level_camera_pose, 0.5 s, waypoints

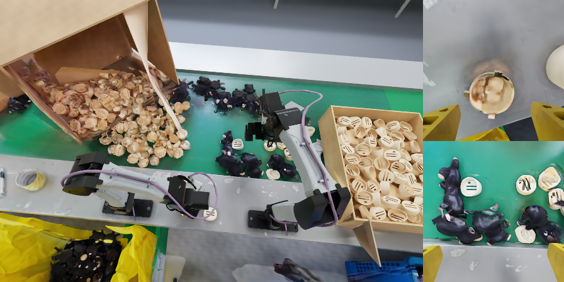R 214 718 420, 2 94 34, 100 -1 -2, 94. L -81 879 188, 5 100 7, 90 -2 -43, 64. Camera 939, 2 88 48, 100 -2 0
R554679355502594534600499498094 L480720297505600507590498457064

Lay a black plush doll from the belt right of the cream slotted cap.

R530703361504597526600499490074 L466698312508598517590500457065
